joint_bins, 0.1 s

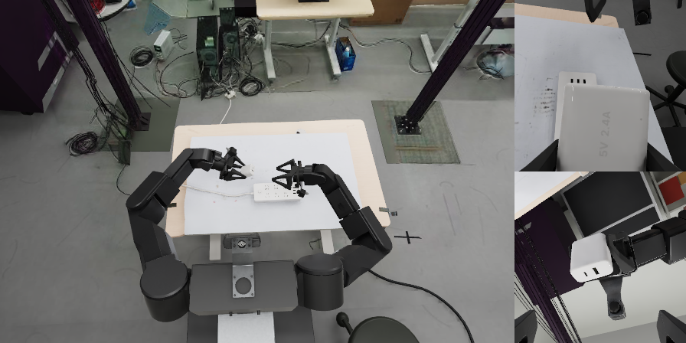R joints -33 42 33 -90 89 -35 -50, 443 -133 244, 19 94 -27, -85 30 44, 78. L joints 62 -23 -69 58 75 -65 -32, 479 -3 204, -17 -90 -41, -98 11 18, 49. Camera -133 -23 1326, 48 -3 -88, -5 -100 1

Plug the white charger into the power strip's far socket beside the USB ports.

122 120 130 140 137 109 131 200 128 128 128 128 128 128 128 16
